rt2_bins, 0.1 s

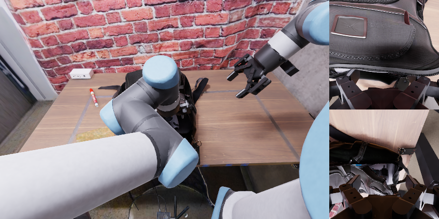R 439 -207 302, 5 52 -85, -100 -4 -9, 82. L 396 21 197, 34 -10 -93, 8 -99 13, 85. Camera 12 50 644, 69 -1 -72, -4 -100 -2

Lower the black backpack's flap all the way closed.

0 128 128 128 128 128 128 9 127 128 124 129 125 128 0
